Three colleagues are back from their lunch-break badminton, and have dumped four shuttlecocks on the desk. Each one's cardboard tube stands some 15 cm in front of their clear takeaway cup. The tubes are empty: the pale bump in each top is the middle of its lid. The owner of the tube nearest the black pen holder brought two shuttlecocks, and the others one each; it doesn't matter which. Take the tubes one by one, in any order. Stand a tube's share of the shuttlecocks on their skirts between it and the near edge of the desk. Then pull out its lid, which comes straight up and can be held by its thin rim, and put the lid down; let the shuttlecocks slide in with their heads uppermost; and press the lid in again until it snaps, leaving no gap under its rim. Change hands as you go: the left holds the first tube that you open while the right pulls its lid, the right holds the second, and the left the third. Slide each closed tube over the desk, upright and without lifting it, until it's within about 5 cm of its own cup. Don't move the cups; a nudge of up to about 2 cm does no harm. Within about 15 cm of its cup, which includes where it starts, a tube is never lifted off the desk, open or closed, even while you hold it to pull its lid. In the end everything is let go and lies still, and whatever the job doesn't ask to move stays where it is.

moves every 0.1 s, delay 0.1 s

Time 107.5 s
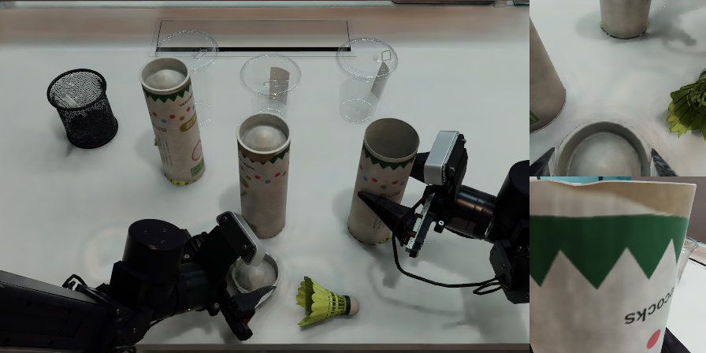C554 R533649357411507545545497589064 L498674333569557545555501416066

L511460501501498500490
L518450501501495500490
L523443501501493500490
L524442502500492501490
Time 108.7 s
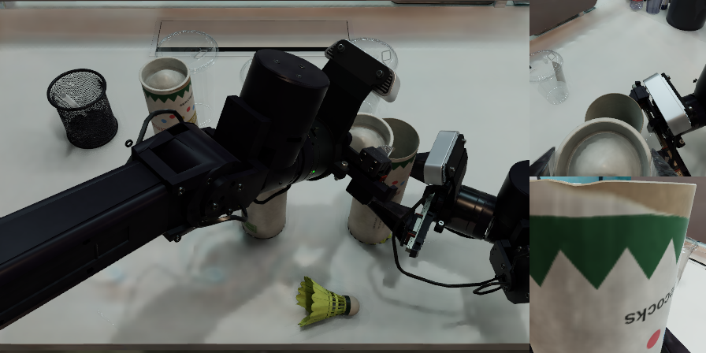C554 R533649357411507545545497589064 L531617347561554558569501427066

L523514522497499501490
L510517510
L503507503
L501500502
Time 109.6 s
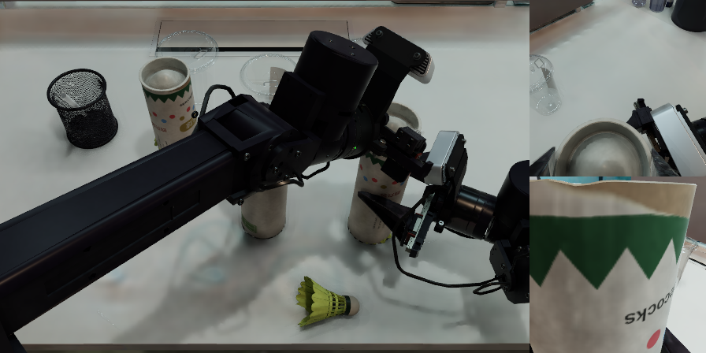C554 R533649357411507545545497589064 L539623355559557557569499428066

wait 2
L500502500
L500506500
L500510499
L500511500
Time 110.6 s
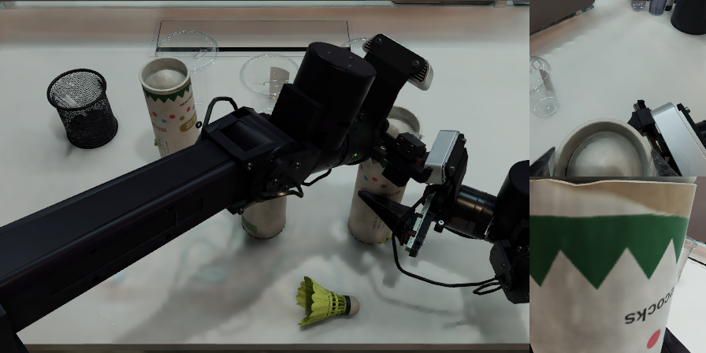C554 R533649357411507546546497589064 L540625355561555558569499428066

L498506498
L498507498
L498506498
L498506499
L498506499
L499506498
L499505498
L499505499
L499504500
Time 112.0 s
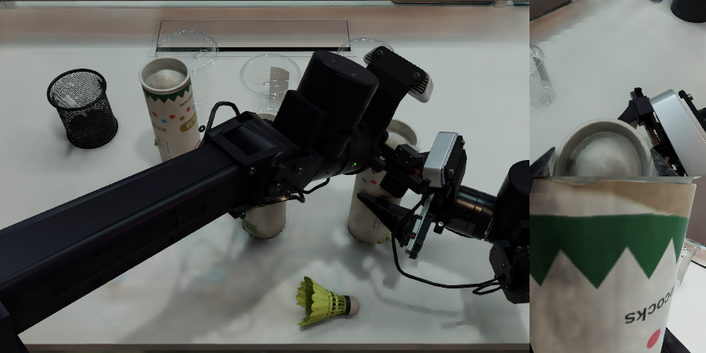C554 R532649356411507544544494590064 L539628353559559555569499427066

R501501502 L503491503503499498490
R501501502 L503490503502500498514
R501500502 L502490503502500498510
L502487501502500497508
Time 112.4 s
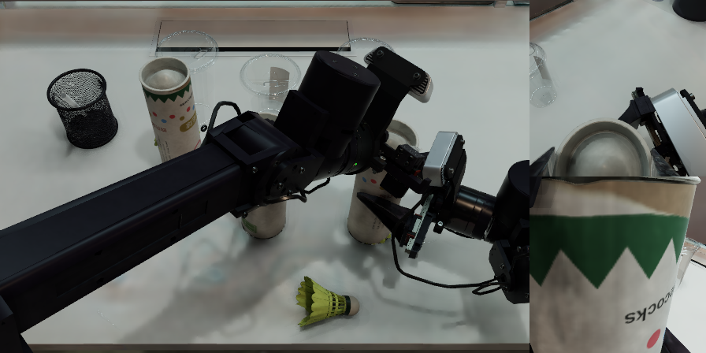C554 R532649356411507545545496589064 L539628353558559556569500428071

L501487500502500498500
L500482500503500497500
L499477500504500496500
L499482499503500497500
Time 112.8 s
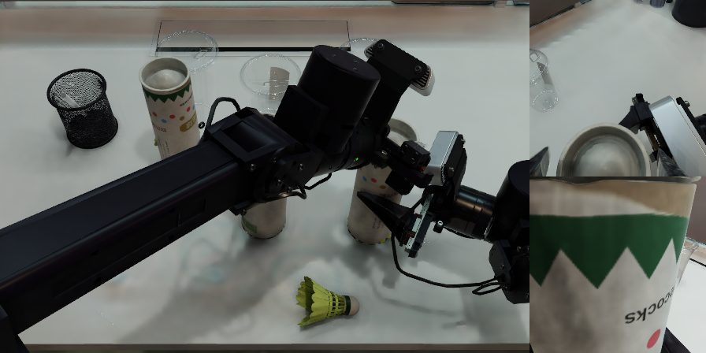C554 R532649357411507545545496589064 L539626354559558557569500428076

L500488500
L500493500
L500494500
L501494499
L501494499
L500495500
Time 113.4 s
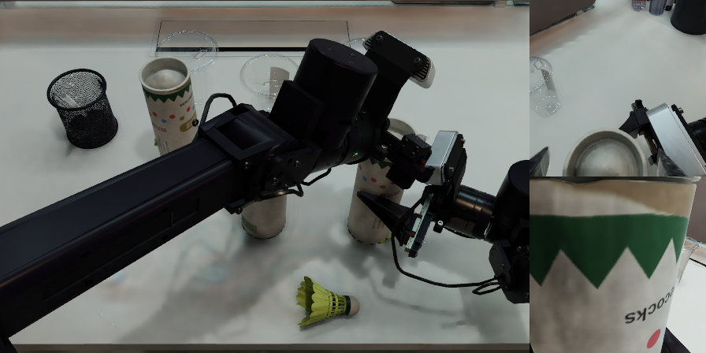C554 R532649357411507545545496589064 L539623354560555558570500428076

L500496500
L500498500
hold
hold
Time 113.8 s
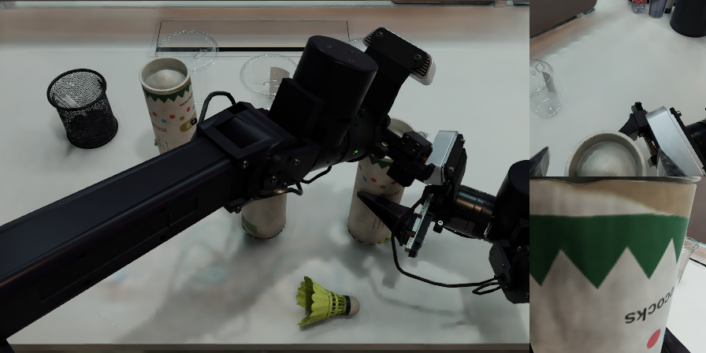C554 R532649357411507545545496589064 L539622354560555558570500428076

hold
hold
L500501499500500500482
L500502499499500500482
L499504499499500501489
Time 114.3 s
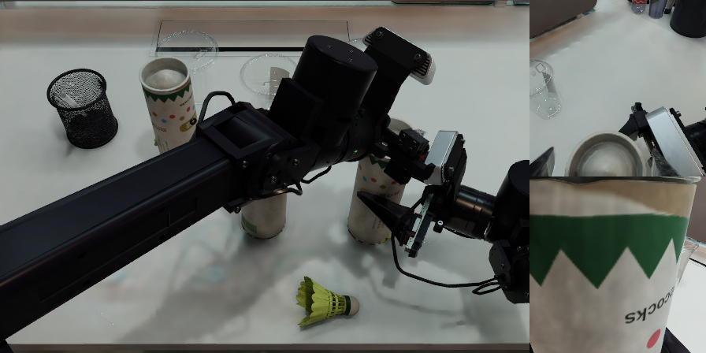C554 R532649357411507545545496589064 L539621354560554558570500428064

L499505499
L499506499
L499506499
L499506499499501501500
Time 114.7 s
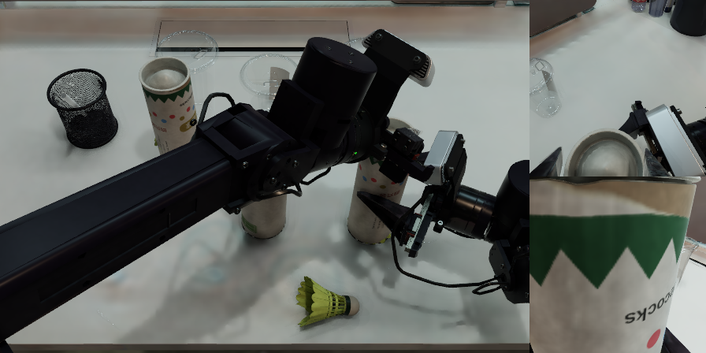C554 R532649357411507545545496589064 L539622354560555558570500428057

L499505499
L499505499499501501500
L499504499
L499508499
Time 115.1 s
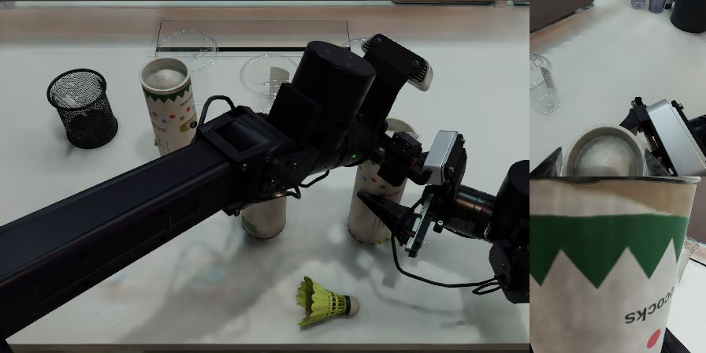C554 R532649357411507545545496589064 L539624353560556557569499428057

L499513499
L500514500
L501512500
L501508500
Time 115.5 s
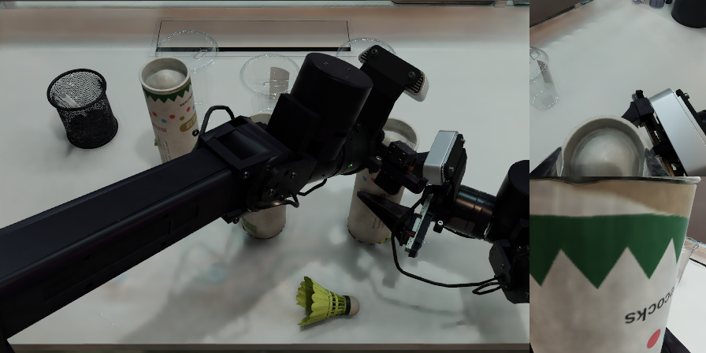C554 R532649357411507545545497589064 L538627353560556557569499428057

L500507500
L499508499
L499508499
L499503499
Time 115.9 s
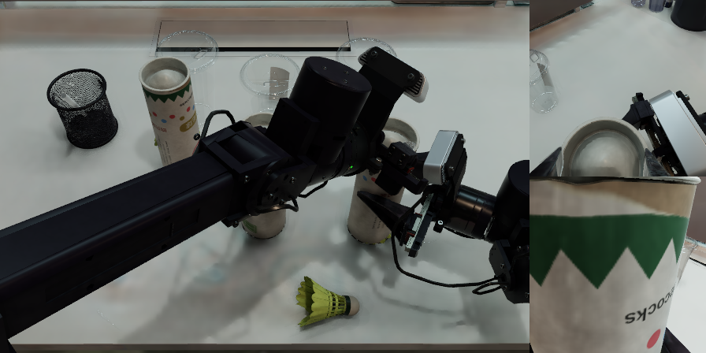C554 R532649357411507545545497589064 L539627353561555558569499428057

L499498499
L499492498
L499488499
L499493499
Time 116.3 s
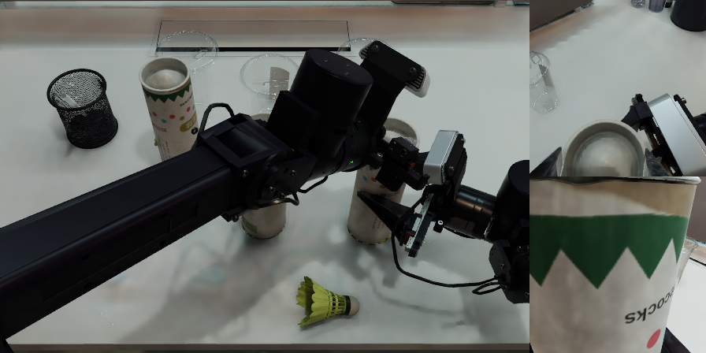C554 R532649357411507545545497589064 L538625353560556557569499428057

L500498499
L500502499
L500502499
L500503499
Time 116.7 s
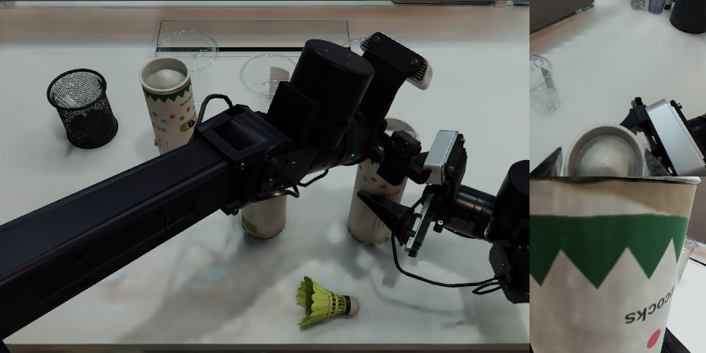C554 R532649357411507545545497589064 L538623353560556557569499428057

L500503499
L500503500
L500502500
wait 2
R500500502 L494492496499500500531
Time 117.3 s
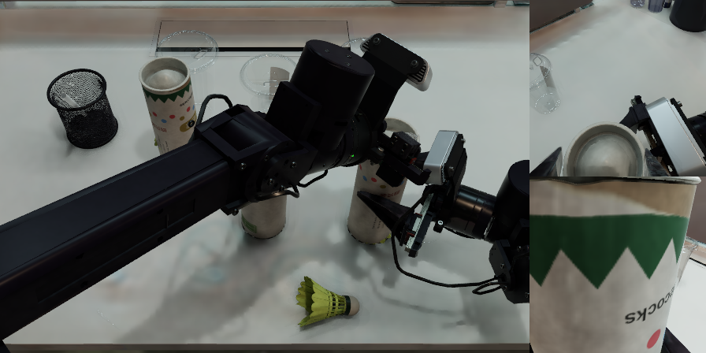C554 R532649357411507545545497589064 L538623353560556557569499428057

R500500504500501500490 L489482493499501500531
R501500511500504500490 L467480494503509495519
R501501517499506501490 L448483497507517490500
R502501525499510501490 L436494503513521486500
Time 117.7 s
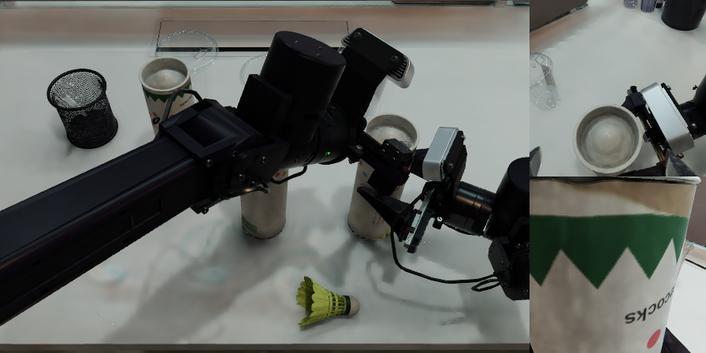C554 R533649359412507548547495588064 L530620350565555552564497423087

R502500529499511501490 L438499501518522484500
R502499531499513501490 L442507498522521485500
R503500531499512501490 L443510498525520485500
R502501531499512501490 L449523498519517487500
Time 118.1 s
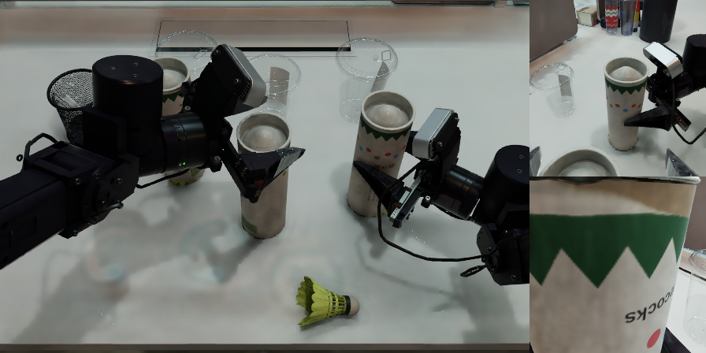C554 R533649370420507559559495581064 L503624353584532543545503411087

R503501532499512501490 L455535496513516488500
R503500531499513501490 L467549496502514490500
R503499531499512501490 L477553496496514490500
R502500529499511502490 L492541496494511493500
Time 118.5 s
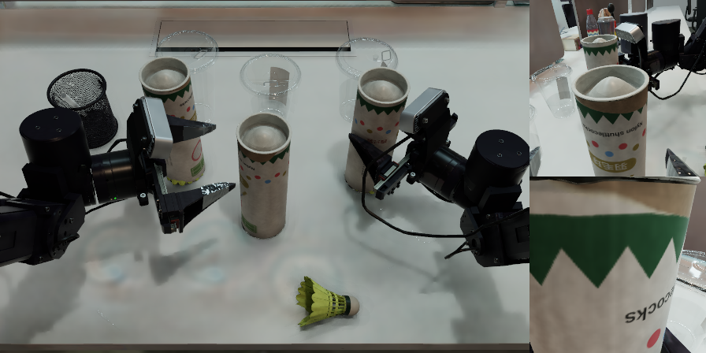C554 R534649380428507569569495572064 L488637353593516532531509405087

R502500526498510502490 L502529496494508495500
R502500515498507501490 L504512498497504497500
R501500506499504501490 L502505498
hold
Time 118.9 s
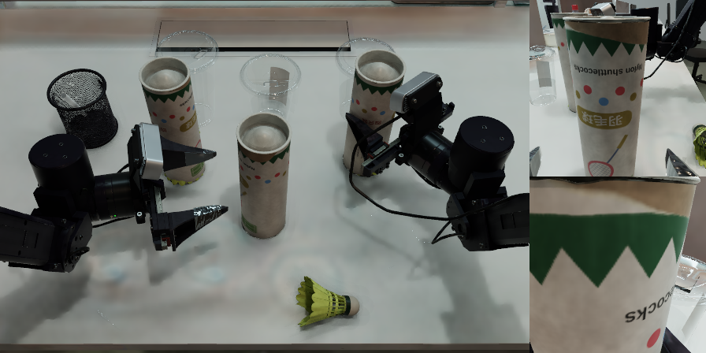C554 R534649389436507577577496564064 L486649352597511522522500402087

L501501499
L501501498
L501502498
L501502499
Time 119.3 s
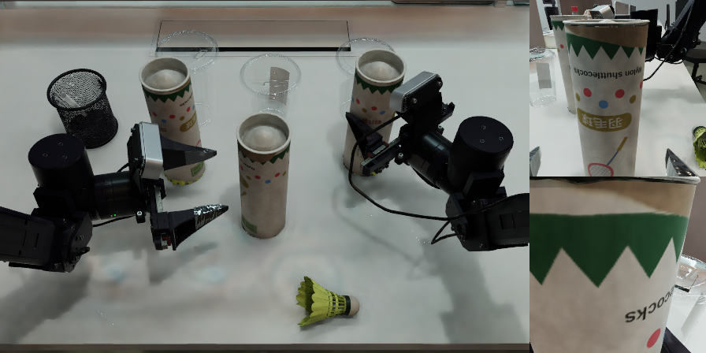C554 R534649389437507578578496563064 L486649352597511522522501402087

hold
hold
hold
hold
R501499500500500500519
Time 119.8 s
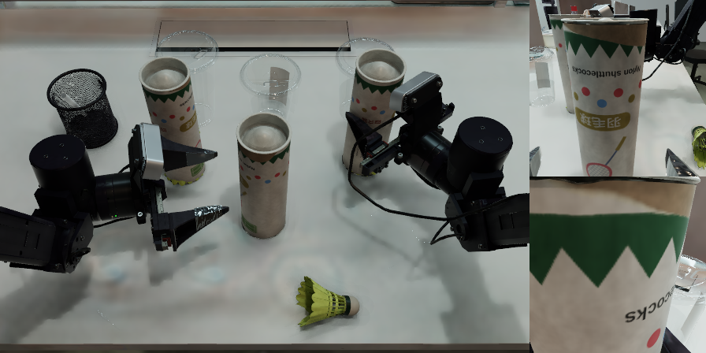C554 R534649389437507578578497563064 L486649352597511522522500402087

R501499500500499500519
R506499493500499500516
R510499487
R520498473
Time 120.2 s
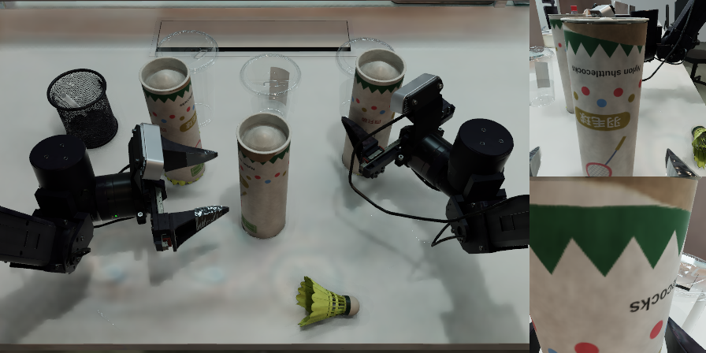C554 R534649389437507578578497563081 L486649352597511521522500402087

R527495463
R517497458482498511500
R504500456464497522500
R492505458450498529500
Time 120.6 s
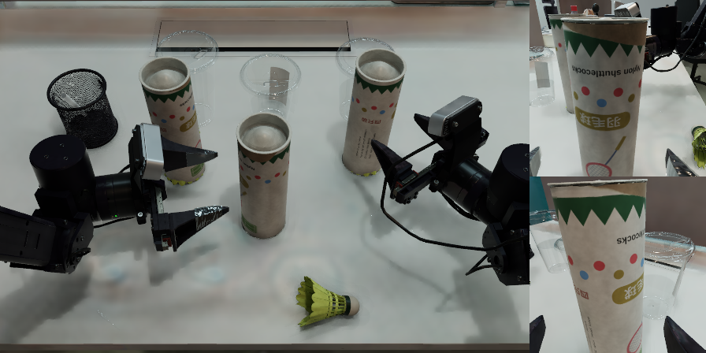C554 R543648375437512576577511563081 L486649352597511521522500402087

R488512459444500530500
R486515460442505529500
R484515458441507528500
R485515458440511525500
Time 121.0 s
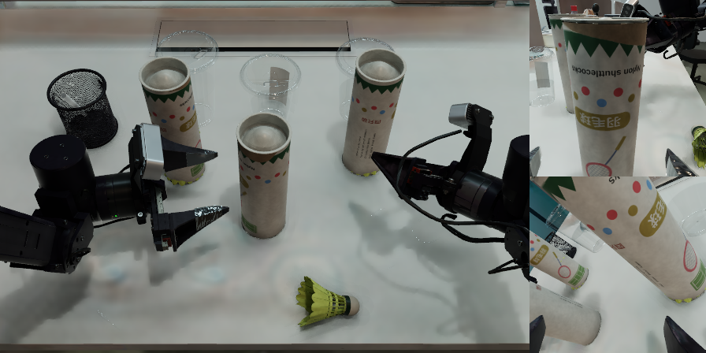C554 R539647362431530565566564540081 L486649352597511521522500402087

R485512458440514522500
R485510457440518518500
R486512456440520515500
R487513455440523509500
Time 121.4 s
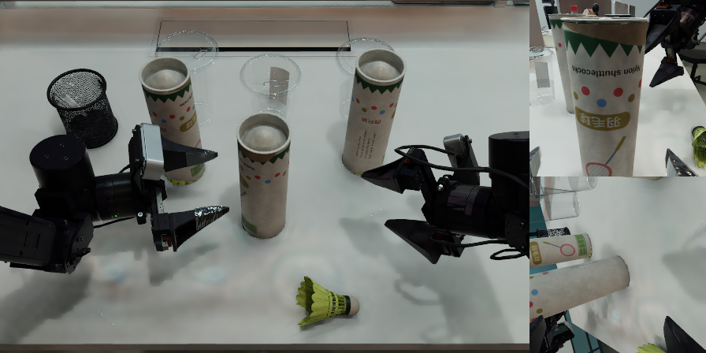C554 R532648346428554544542584465081 L486649352597511521522500402087

R487513454440525505500
R488513453442526499500
R489516453444527495500
R492520461456522493500
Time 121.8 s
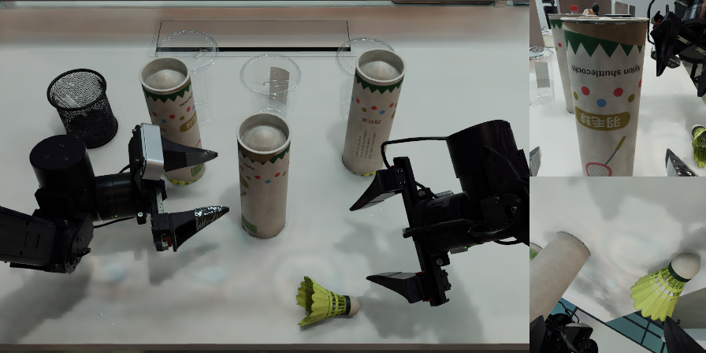C554 R527650335434571523521548415081 L486649352597511521522500402087

R495520470467516493500
R499512483482509495500
R501505491491504497500
R502501495496501499500
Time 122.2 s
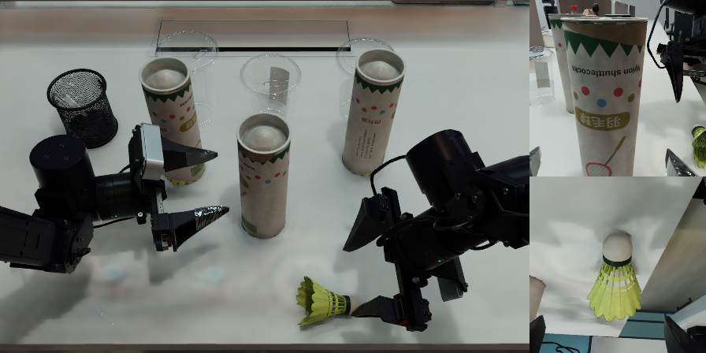C554 R523657326442582504504507400081 L486649352597511521522500402087

R502501495
R502502494497500499500
R502502494497500499500
R502502496
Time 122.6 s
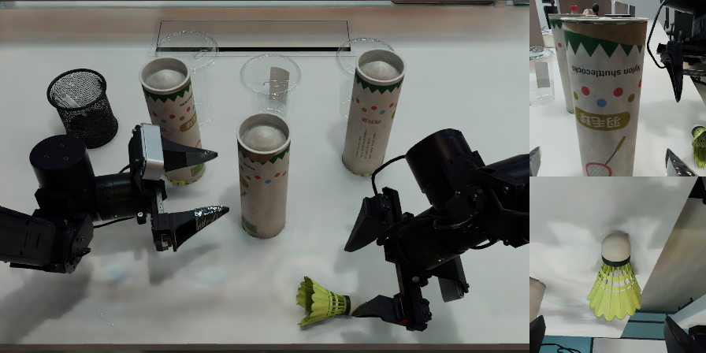C554 R523657325443582503503506400081 L486649352597511521522500402087

R501501497
R500501498
hold
hold
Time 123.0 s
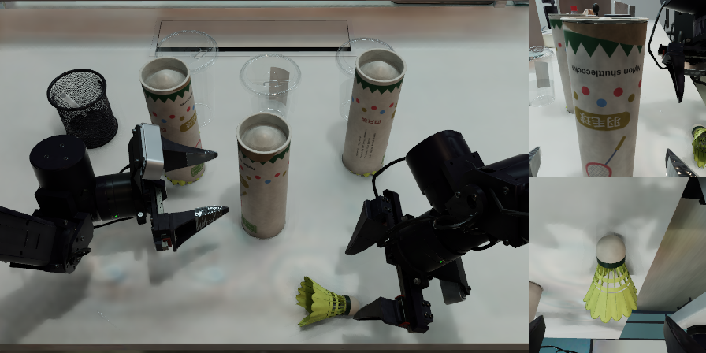C554 R524657325443582502503505400081 L486649352597511521522500402087

R501513499500500500460
R501525499500499500460
R497534501500498500473
R494536503502498501492
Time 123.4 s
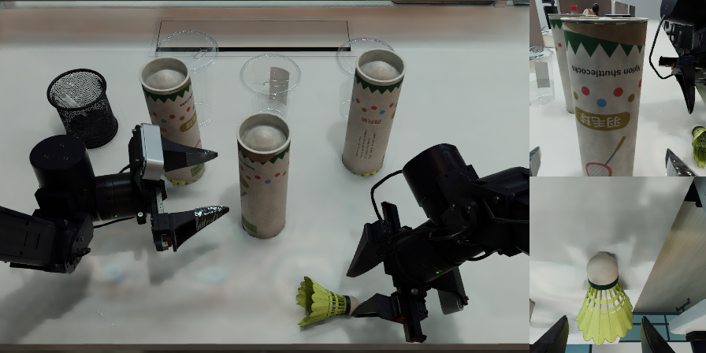C554 R524663324444583500503503400046 L486649352597511521522500402087

R492529504503498501500
R490520503502499501500
R493508504
R497503503
